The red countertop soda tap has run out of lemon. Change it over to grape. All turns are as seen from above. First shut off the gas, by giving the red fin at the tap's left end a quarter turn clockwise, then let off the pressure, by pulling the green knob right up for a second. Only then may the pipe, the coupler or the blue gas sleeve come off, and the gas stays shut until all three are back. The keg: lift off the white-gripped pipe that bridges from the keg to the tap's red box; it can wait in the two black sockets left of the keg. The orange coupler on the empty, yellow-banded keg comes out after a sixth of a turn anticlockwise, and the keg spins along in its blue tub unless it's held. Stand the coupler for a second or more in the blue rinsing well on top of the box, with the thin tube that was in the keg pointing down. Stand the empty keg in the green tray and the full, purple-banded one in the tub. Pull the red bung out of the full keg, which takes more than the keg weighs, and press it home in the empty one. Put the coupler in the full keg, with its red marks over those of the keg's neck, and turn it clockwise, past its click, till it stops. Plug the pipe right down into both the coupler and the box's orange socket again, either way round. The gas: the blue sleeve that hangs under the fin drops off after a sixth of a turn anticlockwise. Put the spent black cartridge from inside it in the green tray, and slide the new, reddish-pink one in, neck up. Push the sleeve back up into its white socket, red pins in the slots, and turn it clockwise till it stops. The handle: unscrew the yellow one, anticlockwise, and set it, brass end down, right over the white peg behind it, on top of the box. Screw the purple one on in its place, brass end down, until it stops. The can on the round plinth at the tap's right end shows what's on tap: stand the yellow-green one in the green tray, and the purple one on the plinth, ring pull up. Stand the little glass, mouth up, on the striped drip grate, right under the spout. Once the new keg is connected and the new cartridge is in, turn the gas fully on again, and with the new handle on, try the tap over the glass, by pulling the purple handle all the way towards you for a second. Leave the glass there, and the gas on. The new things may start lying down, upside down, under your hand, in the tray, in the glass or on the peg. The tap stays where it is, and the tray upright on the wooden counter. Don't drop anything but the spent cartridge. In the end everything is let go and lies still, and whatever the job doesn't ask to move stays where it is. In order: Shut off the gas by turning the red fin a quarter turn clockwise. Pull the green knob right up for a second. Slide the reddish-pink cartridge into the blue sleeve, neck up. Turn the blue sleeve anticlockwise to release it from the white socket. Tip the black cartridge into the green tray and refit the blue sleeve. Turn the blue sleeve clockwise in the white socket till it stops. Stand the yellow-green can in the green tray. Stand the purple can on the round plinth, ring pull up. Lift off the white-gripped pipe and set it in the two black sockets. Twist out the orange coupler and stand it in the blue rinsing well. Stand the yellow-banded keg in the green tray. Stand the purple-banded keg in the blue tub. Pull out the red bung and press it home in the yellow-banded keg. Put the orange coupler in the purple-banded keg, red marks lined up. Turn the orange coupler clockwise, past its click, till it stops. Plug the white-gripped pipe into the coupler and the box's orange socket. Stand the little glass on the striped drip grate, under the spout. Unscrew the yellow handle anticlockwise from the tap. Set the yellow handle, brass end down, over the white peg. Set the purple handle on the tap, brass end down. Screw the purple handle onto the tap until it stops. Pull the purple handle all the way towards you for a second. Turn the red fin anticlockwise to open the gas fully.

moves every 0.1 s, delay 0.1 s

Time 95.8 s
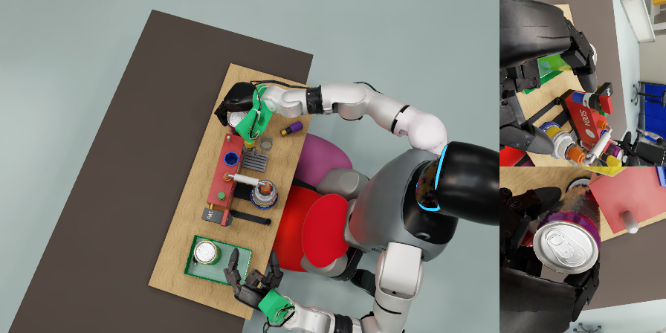C576 R496749343495597475401499517057e562707342 L506727258505509599600500495068e570724214

R500500499500499501522 L503500507495504510460
R500500499500500500522 L506499514490508520460
R500500499499500500518 L508500525482513533466
R500499499499500500511 L509500532479517540480
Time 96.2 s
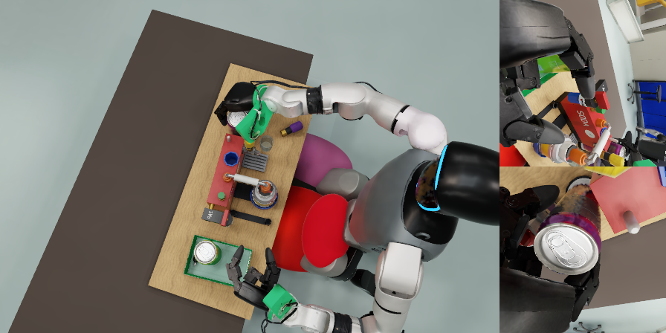C576 R496749343495597476402499517064e562707342 L507726262509520598597520487037e568725215

R500489500499499500508 L508501536477519545490
R500480503499499500507 L507503538476520546500
R500471506499500500506 L505505539476519546500
R500467506499500501505 L503507539476519545500
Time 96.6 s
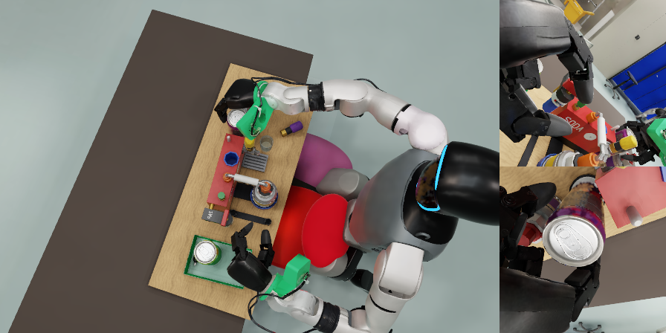C576 R497744345495597476401499517068e564705345 L507724275509550586567561457028e561726218

R509463514492504501505 L502510539476519545500
R517460521485508501505 L501512539476519545500
R532461518477511506505 L499515537478517542500
R543466509472512511505 L498517535479515538500
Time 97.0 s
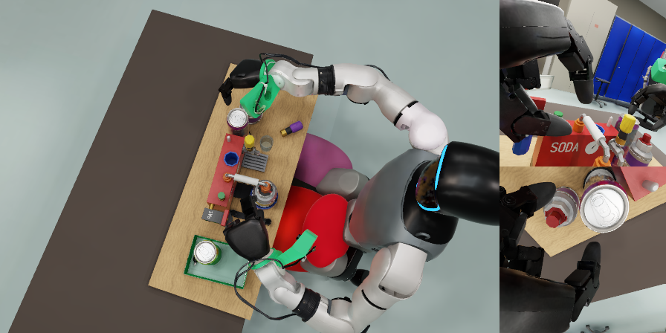C576 R503732354491593465404500526068e573701352 L506725288490572569516570430028e550725224

R552471499470511516500 L497518530482513531500
R551469489470510521500 L497518526484511527500
R550472480470510521500 L497518521489508519500
R548473478471511520500 L496518519492506513500
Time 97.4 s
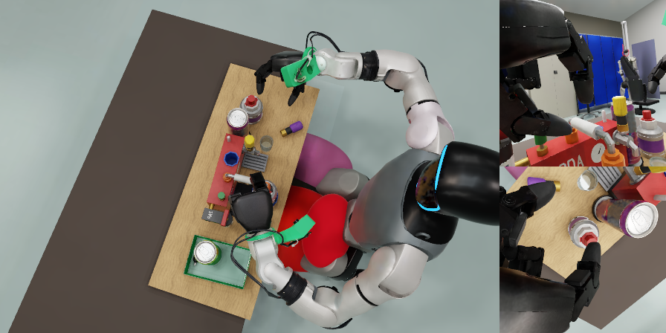C576 R526730354470573439410500544068e596704358 L504730297472577557483555418028e543723230

R535481477476510516500 L495519517496503507500
R523485480481510512500 L494521517498502503500
R509487489490506509500 L497514511
R503490496496503505500 L498506506
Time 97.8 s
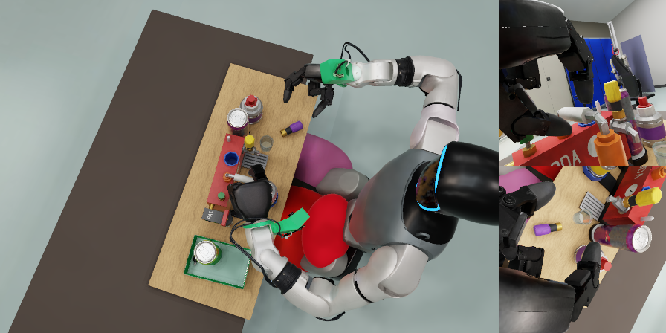C576 R537728347454551428416502555068e612705356 L502736302469577555478551417028e540723234

R498492501500501503500 L501500503
R500496501 L501499503
R500498501 L501498504
L501498504
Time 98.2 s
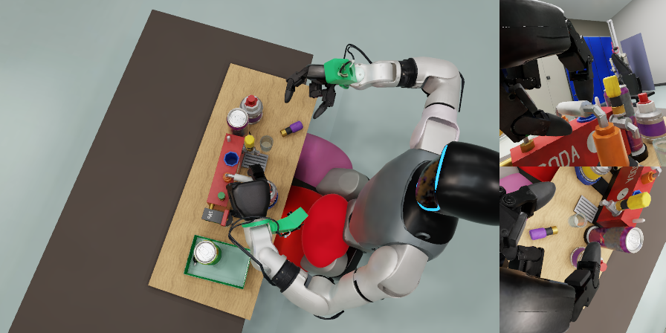C576 R536726346453551428416500555068e613705356 L502737302469577555478551417028e540723235

L501499503
hold
hold
hold
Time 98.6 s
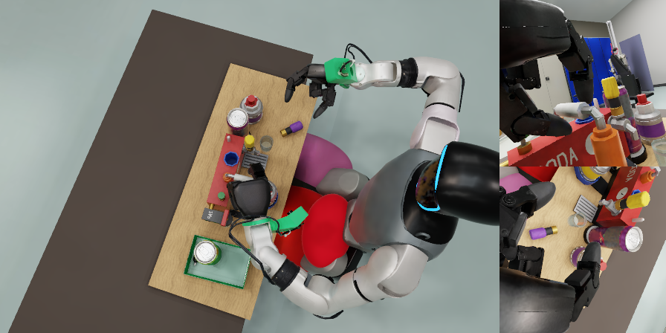C576 R536726347452550428417500555068e613705356 L503737303469577556478551417028e540723235

hold
hold
L501500500499500500473
L501500501499500500473
L502499501499500500484
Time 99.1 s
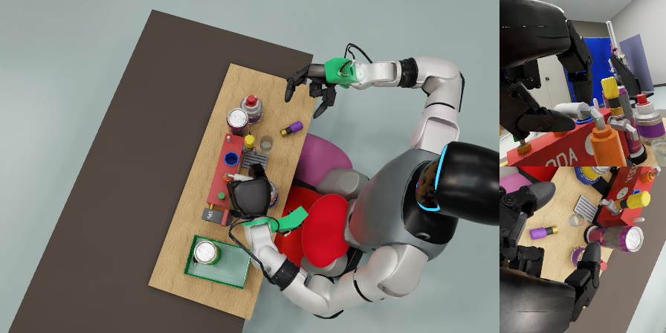C576 R536726347452551428417500555068e613705356 L503737303469577555478550417015e540723235

L502499501500501500488
L501499501500501500488
L501500500501501499488
L502486499
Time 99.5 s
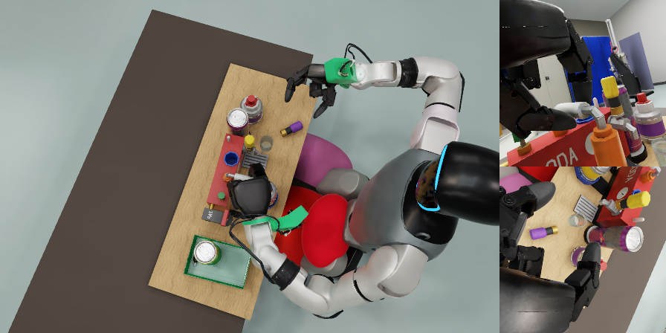C576 R536726347452551428417500555068e613705356 L503736303469578554478550416015e540722234

L503473499500501500490
L516480484498505502490
L527494470496510503490
L525521463498509503490
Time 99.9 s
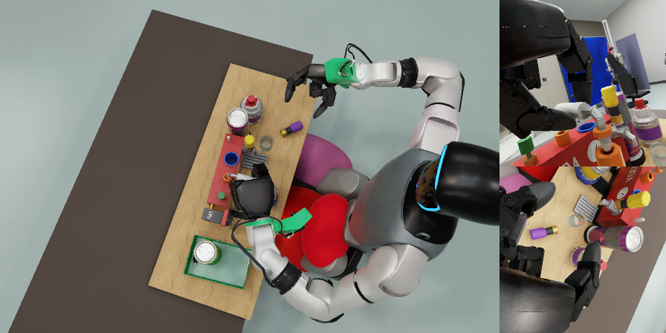C576 R536726347452551428417500555068e613705356 L507733297470580552473545415015e541722231

L518536468503507503490
L502547474504500502490
L489550478503495500490
L485546484501493498490
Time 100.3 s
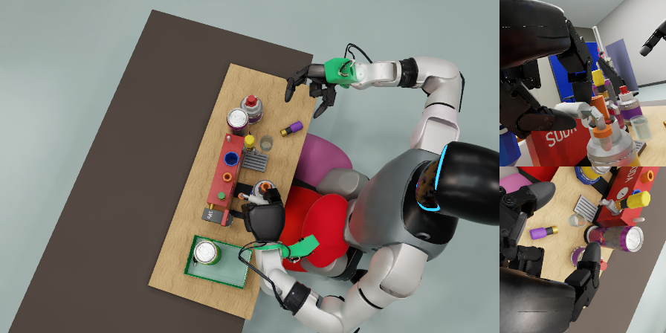C576 R536726347452551428417500555069e613705356 L510746289471576558469550419015e546723225

L485542487499493497490
L489536491499494498490
L493535493499496498490
L497524494498498499490
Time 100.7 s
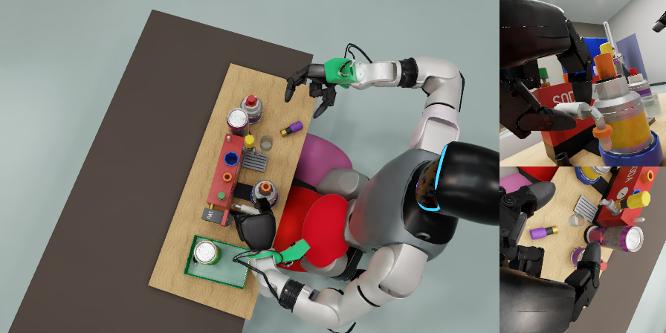C576 R536726347452551428417500555069e613705356 L506760286469577556476551417015e545725229

L499513495
L500505497
L500503498
L500503498
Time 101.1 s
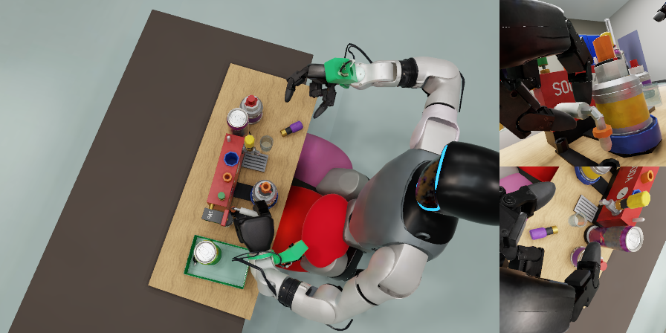C576 R536726347452551428417500555069e613705356 L505761285469577555477550417015e545725230

L501502498
L501502498
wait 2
L501503498500499499490
L501505496499498498490
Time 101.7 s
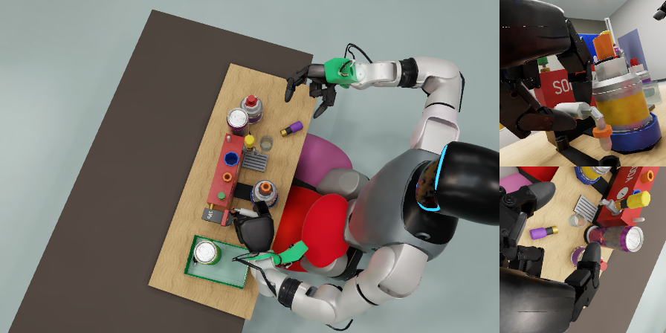C576 R536726347452551428417500555069e613705356 L505762285469578555477550417015e545725230

L501504497
L500506498
L499507499
L499506500
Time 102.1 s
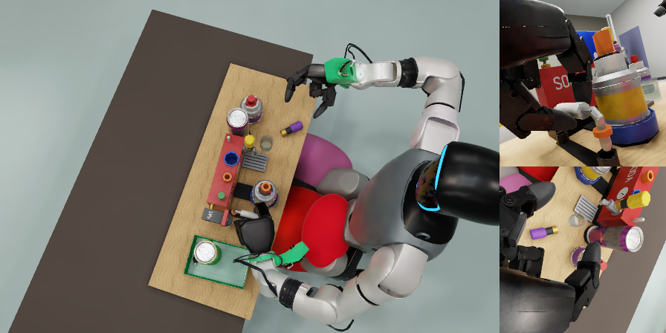C576 R536726347452551428417500555069e613705356 L506764284469578554479550416015e545726231

L500507500
L500507501
L500507500
L501508500
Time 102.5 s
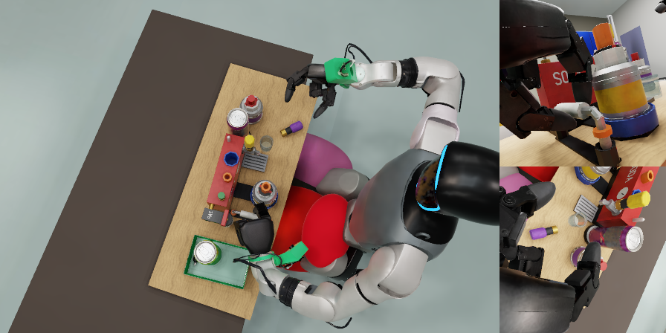C576 R536726347452551428417500555069e613705356 L505766284469578554479550416015e545726232

L501509500
L501508499
L501506499
L501503500
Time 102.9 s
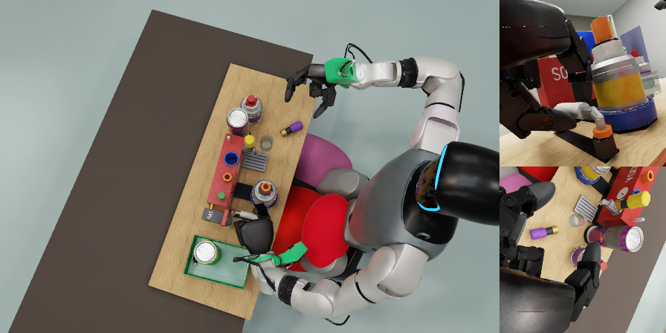C576 R536726347452551428417500555069e613705356 L505768284469578554479550416015e544726233

L501503500
L501502500
L501502500
L501502500
L501502500
L501502499
hold
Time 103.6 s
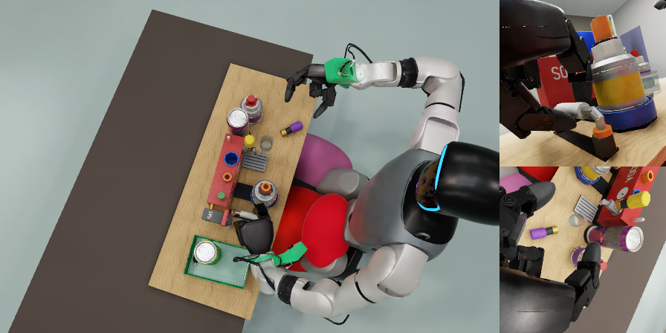C576 R536726347452551428417500555069e613706355 L505768284469578555479550416015e544726233

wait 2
R501499485500499501512 L501501500500500500519
R503499470501498502512 L501501500500500500519
R501501450501496502510 L501501500500500500514
R498504439502494502507 L499498500501500500510
R490514433502491499506 L498497501501500501508
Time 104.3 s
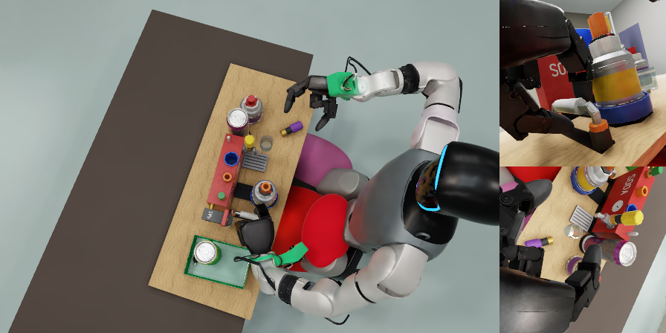C576 R535725333452550428415495553076e610710354 L506769284470579553479549415022e544726233

R486523434502490497505 L498497501501500501506
R478535442502489494500 L502488495501500501506
R472541449503488493500 L505480489501500500505
R467545459502488494500 L511464489495498500505
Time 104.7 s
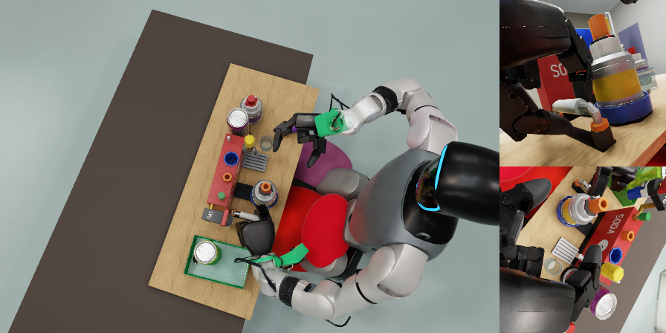C576 R526732311463550422409497541077e595721350 L507767281470580552479548415024e546725229

R467546464501488495500 L514452495488497500505
R472540471500490498500 L515438505482498497505
R477534476500491500500 L513431513479498493505
R486530484500494501500 L506436526480500482505
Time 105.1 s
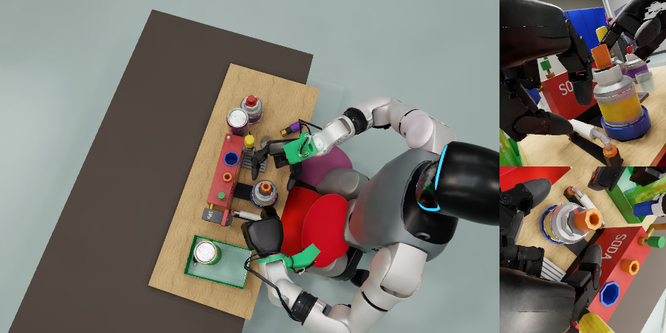C576 R515748301475550417405502530077e583726342 L511748281473592527484524404024e545719223

R492527489501495501500 L499444535482501472505
R497524493501496502500 L493464543484506464500
R499524493501497502500 L492485544483509459500
R500524494 L498507532483510467500
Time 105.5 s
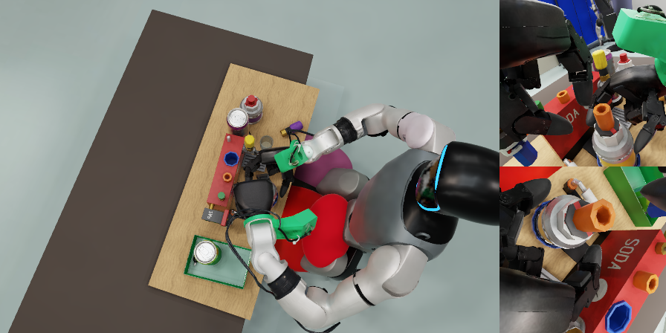C576 R514756300476550417404502529077e581728339 L509734296504599511482512402024e534713234

R501524494 L505520518482509476500
R501514493500497501500 L505517503488505487500
R501506493500497501500 L501506500495502494500
R501500491500497501500 L498499498
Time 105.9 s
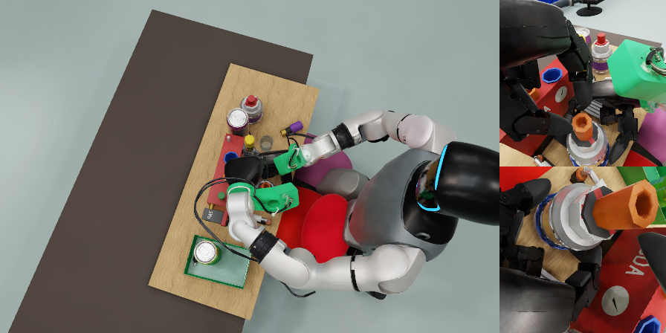C576 R513762300476550417404501529077e581730336 L511740300525596493476500403024e528709250

R501499491500497501500 L499496501
R501498491500497501500 L500495502
R502499492500497501500 L500495503
R501498493 L499496503
